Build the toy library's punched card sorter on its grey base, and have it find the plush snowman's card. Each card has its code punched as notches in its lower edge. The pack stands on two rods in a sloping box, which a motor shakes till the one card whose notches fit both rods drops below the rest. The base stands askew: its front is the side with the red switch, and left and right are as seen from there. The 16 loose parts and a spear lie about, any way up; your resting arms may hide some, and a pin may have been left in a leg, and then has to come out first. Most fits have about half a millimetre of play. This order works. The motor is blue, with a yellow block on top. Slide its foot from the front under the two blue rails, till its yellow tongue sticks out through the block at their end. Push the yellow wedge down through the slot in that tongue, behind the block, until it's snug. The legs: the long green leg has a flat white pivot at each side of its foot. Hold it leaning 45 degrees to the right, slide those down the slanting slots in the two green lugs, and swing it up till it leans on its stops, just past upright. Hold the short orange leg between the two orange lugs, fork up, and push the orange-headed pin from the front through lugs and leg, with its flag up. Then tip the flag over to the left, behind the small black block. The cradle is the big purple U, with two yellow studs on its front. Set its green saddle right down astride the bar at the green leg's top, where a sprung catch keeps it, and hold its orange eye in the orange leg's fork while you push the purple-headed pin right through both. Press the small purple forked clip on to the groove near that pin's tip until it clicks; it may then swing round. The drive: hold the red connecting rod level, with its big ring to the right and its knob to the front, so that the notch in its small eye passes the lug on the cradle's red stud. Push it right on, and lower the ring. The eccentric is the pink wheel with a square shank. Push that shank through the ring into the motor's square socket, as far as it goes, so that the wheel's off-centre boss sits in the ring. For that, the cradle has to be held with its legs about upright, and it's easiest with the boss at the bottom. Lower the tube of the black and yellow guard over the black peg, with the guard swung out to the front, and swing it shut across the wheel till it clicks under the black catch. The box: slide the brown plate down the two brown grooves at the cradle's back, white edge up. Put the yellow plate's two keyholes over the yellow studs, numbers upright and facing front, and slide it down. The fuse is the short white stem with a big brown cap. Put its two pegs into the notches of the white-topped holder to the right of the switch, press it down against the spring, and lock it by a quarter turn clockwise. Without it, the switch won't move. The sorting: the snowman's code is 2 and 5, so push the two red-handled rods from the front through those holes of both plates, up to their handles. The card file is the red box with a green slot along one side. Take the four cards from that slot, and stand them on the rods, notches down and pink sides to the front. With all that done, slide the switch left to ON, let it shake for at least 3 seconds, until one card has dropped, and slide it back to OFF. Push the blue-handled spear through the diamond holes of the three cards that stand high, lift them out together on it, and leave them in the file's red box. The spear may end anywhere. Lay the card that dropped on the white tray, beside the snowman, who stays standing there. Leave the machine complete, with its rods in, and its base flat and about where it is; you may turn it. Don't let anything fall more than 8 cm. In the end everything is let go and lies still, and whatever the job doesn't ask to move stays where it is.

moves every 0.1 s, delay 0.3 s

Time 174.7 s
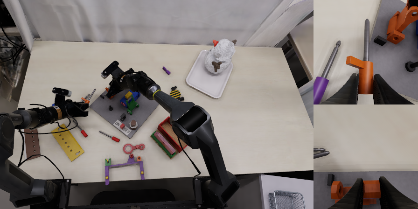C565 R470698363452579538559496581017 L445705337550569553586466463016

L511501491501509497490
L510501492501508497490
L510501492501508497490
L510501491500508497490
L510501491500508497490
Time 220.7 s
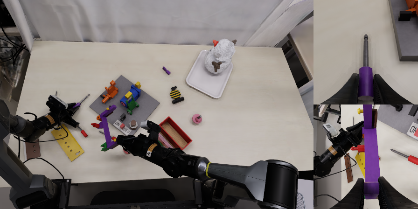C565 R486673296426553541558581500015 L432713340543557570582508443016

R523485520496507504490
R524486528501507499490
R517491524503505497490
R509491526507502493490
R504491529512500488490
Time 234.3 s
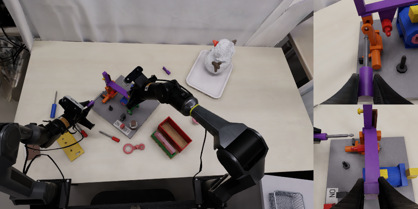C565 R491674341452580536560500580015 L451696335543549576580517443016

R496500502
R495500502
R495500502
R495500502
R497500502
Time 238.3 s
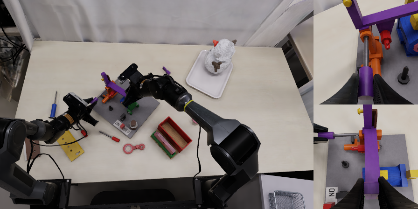C565 R489674342455583534560499580015 L454696339544548576580517443016

L501500500
L501500501
L502500502
L502500502
L502500502
L502500502
L502500502
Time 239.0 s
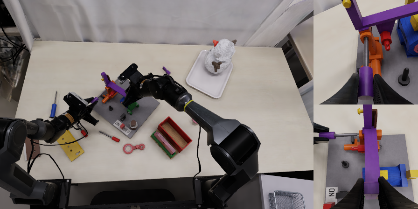C565 R489674342455583534560499580015 L455696340544548576580517442016

L502500503
L502500503
L502500502
L502500501
hold
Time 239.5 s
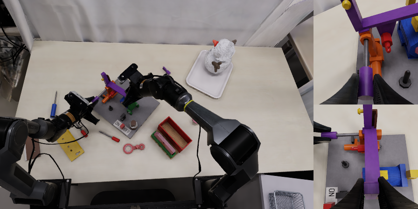C565 R489674342455583534560499580015 L455696341544548576580517442016

hold
hold
L502500502
L504500505
L505500506
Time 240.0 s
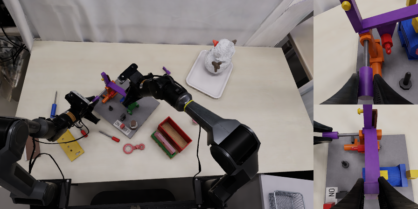C565 R489674342455583534560499580015 L456696342544548576580518443016

L506499506
L505500505
L504500505
L504500504
L504500503
L503500503
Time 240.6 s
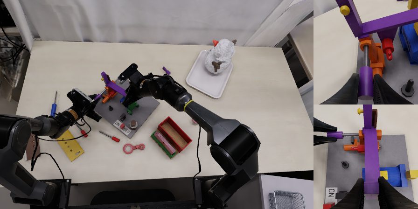C565 R489674342455583534560499580015 L457696344544548576580518442016

L503500503
L504500504
L505500504
L505500505
L506500507
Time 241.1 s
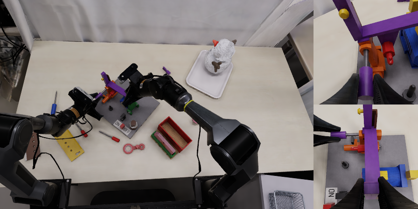C565 R489674342455582535560499580015 L459696346544548576580518443016

L508500509
L510499510
L511499512
L511499512
R499500498 L511499512
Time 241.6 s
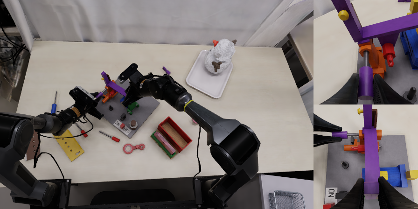C565 R490674342456582535560499580015 L459696347543548576580518443016

R499500497 L511500512
R499500497 L506500507
R499500498 L505500505
R499500498 L503500502
hold
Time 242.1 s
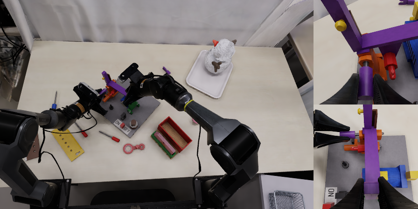C565 R490674343456582535560498580015 L462696351544548576580518442016

hold
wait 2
L499500499
L496500497499500499490
L495500495
L494500494
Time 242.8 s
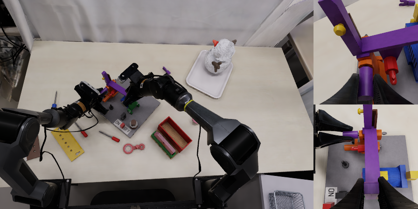C565 R490674343456582535560498580015 L463696352544548576580517443016

L495500494
L495500494
L496500495
L496500495
L496500495
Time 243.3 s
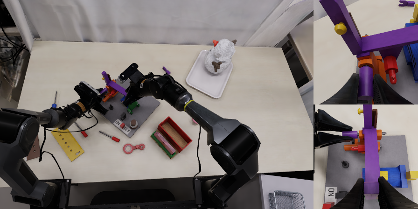C565 R490674343456582535560498580015 L463696351544548576580516442016

L496500495
L497500497
L498500498
hold
hold
hold
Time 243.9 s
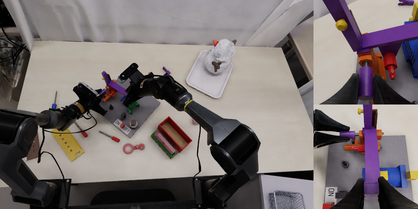C565 R490674343456582535560498580015 L462696350545548575580516442016

hold
L501500502500500499490
L503500504500501498490
L504499505500501497490
L505499507501502497490
L507499507501502497490
L508499507
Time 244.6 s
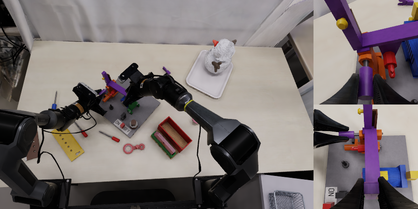C565 R490674343456582535560498580015 L462696350545548575580515442016

L508499507
L508499508
L507499507
L507499507
L507499507
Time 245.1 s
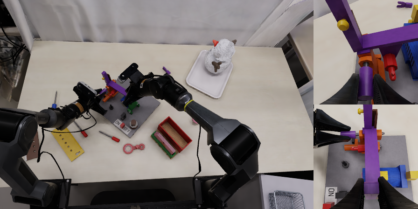C565 R490674343456582535560498580015 L462696351547548575580513441016

L507499506
L506499506
L506499505
L506499505
L506499505
L506499505
L505499505
L505499505
L505499505
L505499505
L505499504
L505499504
L505499504
L505499504
L505499504
L505499504
L505499504
L504499503
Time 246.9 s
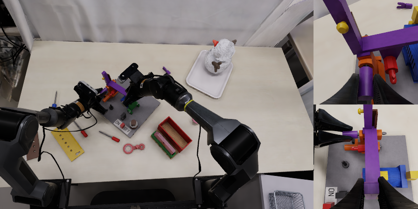C565 R490674343456582535560498580015 L463696352547547575580513441016

L504499503
L504499503
L504499503
L504499503
L504499503
L504499503
L504499503
L504499503
L504499502
L503499502
L503499502
L503499502
L503499502
L503499502
L503499502
L503499502
L503499502
L503499502
L502499501
L502499501500500500518
L502499501500500500518
L502500501500500500513
L497501499
L496502498
L496502498
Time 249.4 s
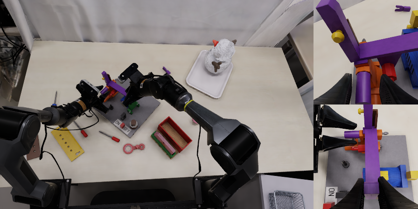C565 R490674343456583535560498580015 L465695353548546574579513440032

L497501498
L497501498
L498501499
hold
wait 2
R500500500500500500520
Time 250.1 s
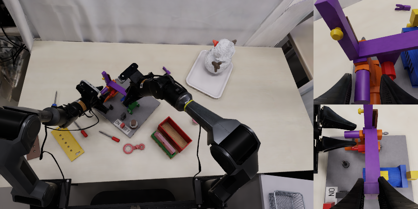C565 R490674343456583535560498580015 L465696352548547574579513441032

R500500500500500500520
R501500501500500500515
R505498508
R506498509
R504499507
R504499507
R503499505
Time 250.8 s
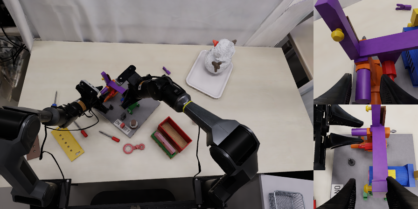C565 R488674340455583532558500581034 L464696352548547574580513441032

R502499504
R501499503
hold
hold
hold
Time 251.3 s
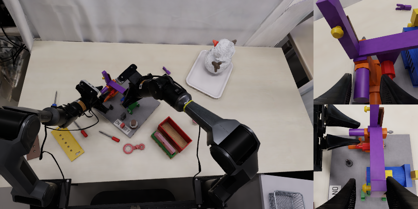C565 R489674341455583533559500581034 L464696352548547574580513441032

hold
R506491497 L494495491
R512481494500501500500 L487490483
R519472489501502501500 L490490477500502503500
R523469483 L498491476500505506500
R523474482500502500500 L502494479500506507500
R525477480500504500500 L508499484500508509500
R527478478501505501500 L514503487501509511500
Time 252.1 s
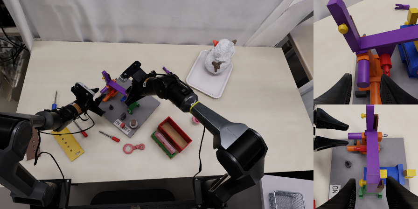C565 R493665340454581537560498580034 L461692346547548574579515440032

R530478477502506502500 L519505488501511513500
R522486483501504501500 L515504492501508510500
R523487483501504501500 L514502494501507510500
R526486479501505502500 L515501494502508510500
R531484475502506503500 L517500493503510512500
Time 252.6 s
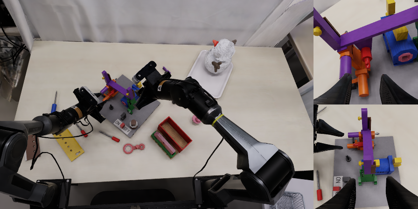C565 R503653333453577543565497576034 L465693341548555569568526432032

R523489481501505502500 L513500496502507508500
R523492481501505502500 L513499495502507509500
R527492477502506502500 L514499493503508510500
R532491473503506503500 L517499491503510511500
R524494480502505502500 L513499495503508508500
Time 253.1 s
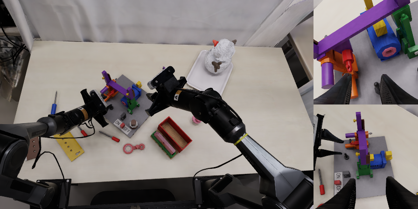C565 R513645325452572550570497571034 L470694337547561564555536425032

R524496480502505502500 L512498494502507508500
R527498477502506503500 L514498492503509510500
R533497472503507504500 L516498490503510512500
R524499479502505503500 L512499493503508509500
R524503479502506503500 L512499492502508509500
